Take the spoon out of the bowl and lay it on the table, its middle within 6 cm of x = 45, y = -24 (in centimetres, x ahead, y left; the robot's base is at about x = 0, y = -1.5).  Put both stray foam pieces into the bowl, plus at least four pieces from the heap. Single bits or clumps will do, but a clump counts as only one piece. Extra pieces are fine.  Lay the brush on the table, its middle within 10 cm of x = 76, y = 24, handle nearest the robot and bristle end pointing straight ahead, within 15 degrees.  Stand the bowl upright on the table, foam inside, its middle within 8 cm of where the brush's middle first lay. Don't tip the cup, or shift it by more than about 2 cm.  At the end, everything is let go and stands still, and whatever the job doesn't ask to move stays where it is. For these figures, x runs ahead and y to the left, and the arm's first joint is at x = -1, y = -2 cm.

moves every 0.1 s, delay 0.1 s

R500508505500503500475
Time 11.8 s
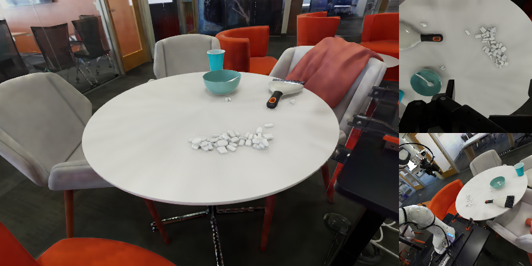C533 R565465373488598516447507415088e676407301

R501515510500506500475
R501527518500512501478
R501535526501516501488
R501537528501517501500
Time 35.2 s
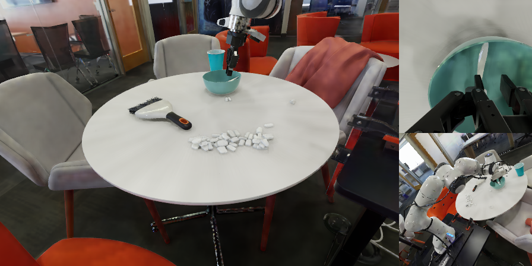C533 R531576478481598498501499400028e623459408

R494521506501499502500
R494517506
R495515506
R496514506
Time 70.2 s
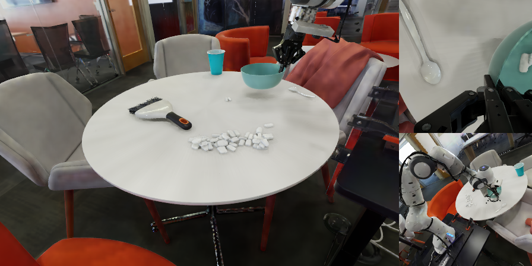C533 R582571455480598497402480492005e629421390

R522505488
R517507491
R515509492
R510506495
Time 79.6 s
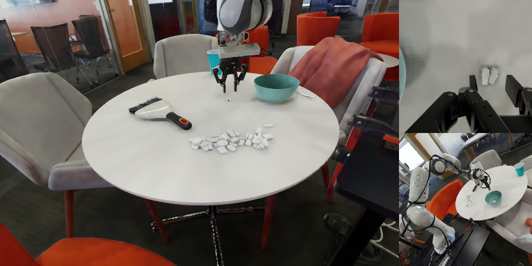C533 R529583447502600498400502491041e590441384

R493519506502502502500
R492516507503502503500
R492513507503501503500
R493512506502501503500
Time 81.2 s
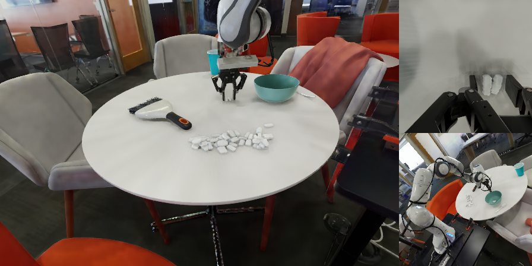C533 R527592448500600499400500493041e588448385

hold
hold
hold
hold
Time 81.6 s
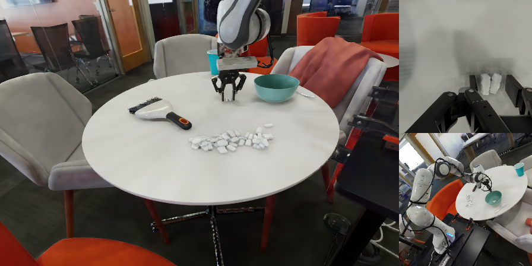C533 R527592449500600500400500494041e587448385

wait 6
R501499499500500499460
R501499499500500499460
R501499499500500499464
R501500498500500500473
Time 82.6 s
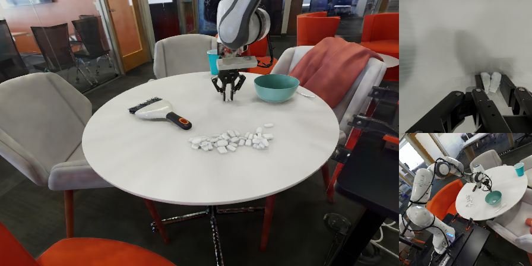C533 R527592449500600500400500493025e587448385

R502500498499500500479
R502500499499500500479
R502491498499497500479
R502483498499494500490
R511465499499488500490
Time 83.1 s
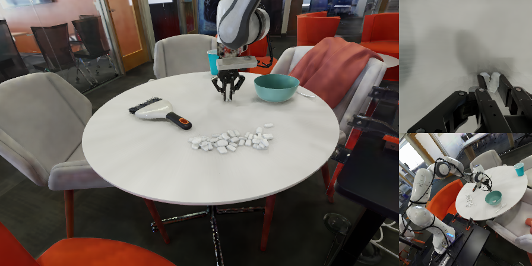C533 R526592449500600500400500492022e587448385

R521449499499483499490
R540441497499478499490
R555438496499475499490
R562447492498476499490
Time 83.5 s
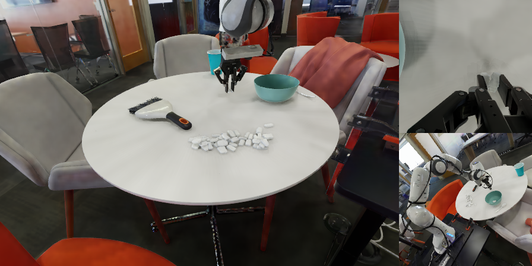C533 R530582451499600502403500476022e591440384

R562457490498478499490
R557465488499480499490
R539476488499485499490
R537482489500485500490
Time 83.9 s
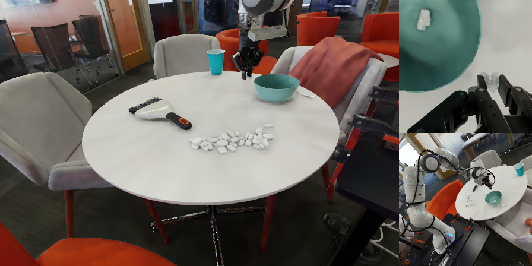C533 R547571452500600500410500457022e602428384

R538487491500484501490
R542490493501483501490
R542502496501482501490
R539512497502482501490
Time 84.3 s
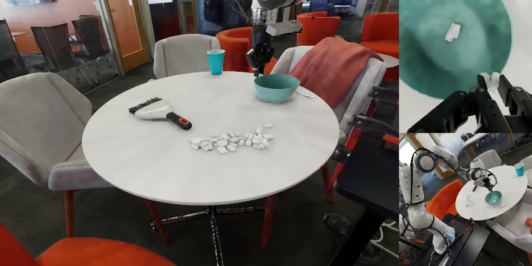C533 R559569450501600498417500445022e608423384

R527514496502485502490
R516520496502486502490
R506523497502487502490
R501526499502487502490
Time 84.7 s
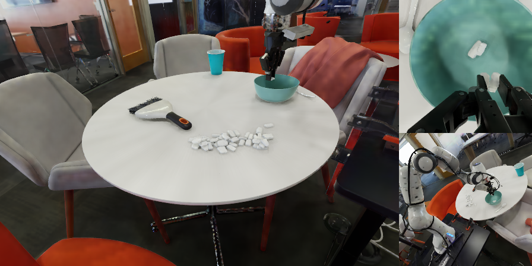C533 R569574449502600498425500434022e612423386

R498521501502490502490
R496519502501492502490
R495516504501493503490
R494514506502493503490
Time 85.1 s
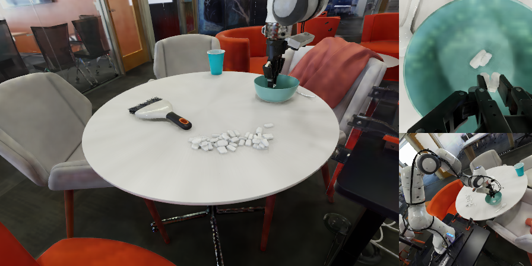C533 R570580447502600498431500428022e611426388

R493512508502494503490
R493512508502494502490
R492512508502495502490
R492511507502495502490
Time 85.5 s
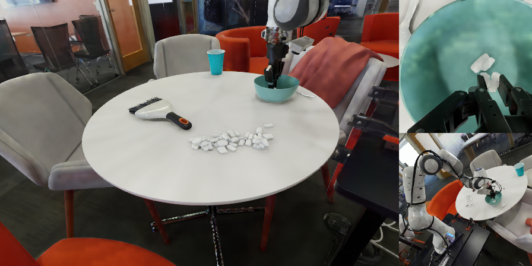C533 R571583447502600498434500425022e611428390

R492510507502496502490
R492510508502496503490
R492507508502496503490
R492505508502497502490
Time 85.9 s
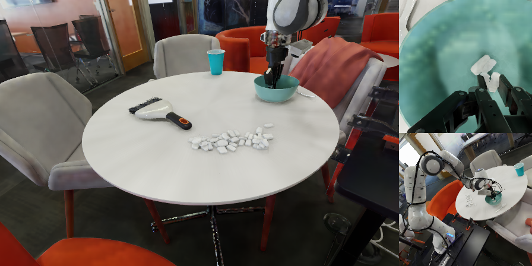C533 R571585447502600498436500423022e611430391

R492503508502498502490
R492502507502498502490
R492502507502498502490
R493502506502498502490
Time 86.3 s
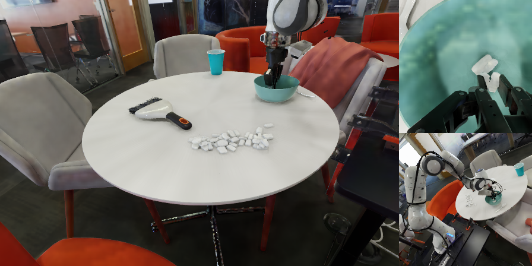C533 R570586447502600498437500423022e611430391

R494502505
R496502504
R498501502
hold
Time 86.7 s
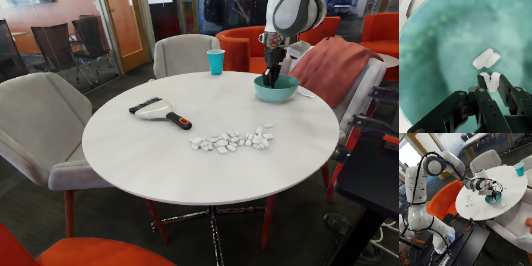C533 R569586449501600500438500421022e611431392

hold
hold
hold
hold
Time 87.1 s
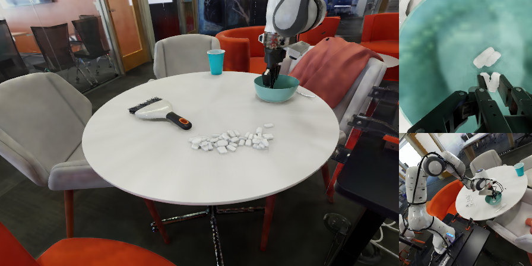C533 R569587449500600500438500421022e612431392

hold
hold
R500499500500500500514
R500498500500500500513
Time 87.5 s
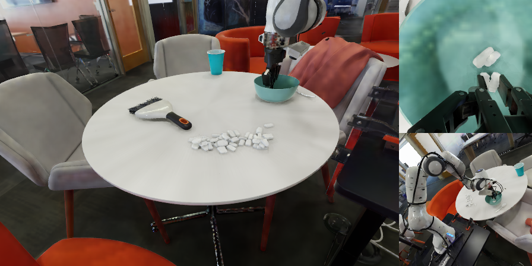C533 R569587449500600500438500422022e612431392

R500497500500500500513
R500497500500500500505
R500488499500497500500
R501478499500494500500
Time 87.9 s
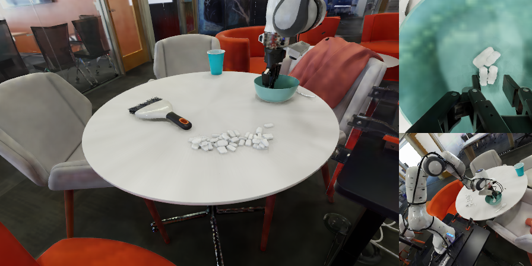C533 R569587449500600500438500422035e612431392

R501461489500487500500
R503446477499481500500
R505446462498479499500
R507450451498479497500
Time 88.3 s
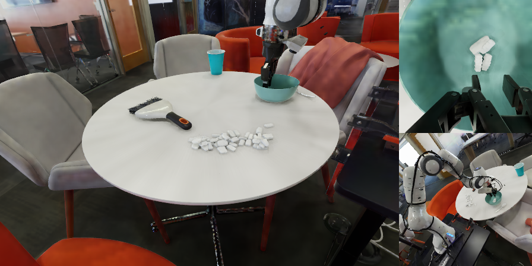C533 R565579448498600502446500416035e614427390

R508458445498480497500
R510470454498485497500
R509479454498485497500
R507485453498484497500
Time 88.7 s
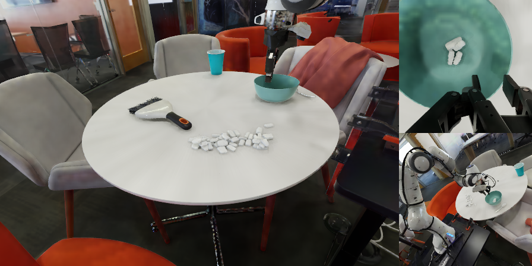C533 R563569437498600501460500408035e616417382

R503487448499482497500
R502489458499485498500
R500491458500485498500
R498495457501484499500
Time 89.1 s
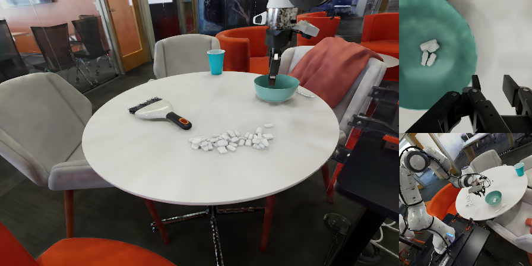C533 R561568425499600499473499404035e616414378

R495498453501482499500
R497498461501485500500
R496501462501485500500
R496504462501484500500
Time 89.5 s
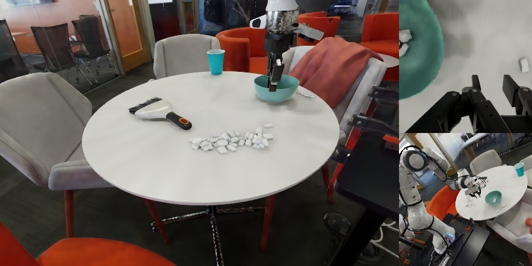C533 R558569413500600499486499401035e614412375

R495506461501483500500
R497505468501486500500
R498508473501488499500
R500509479501490499500
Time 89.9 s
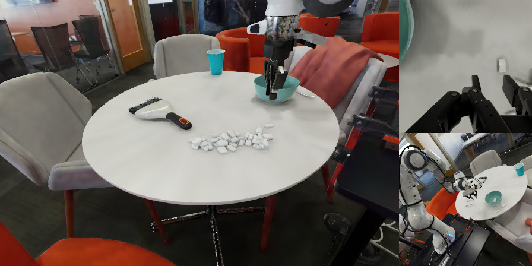C533 R554571402500600499500499400035e611412373

R500511482500491499500
R499511484500492500500
R501509489500495500500
R501509492500495500500
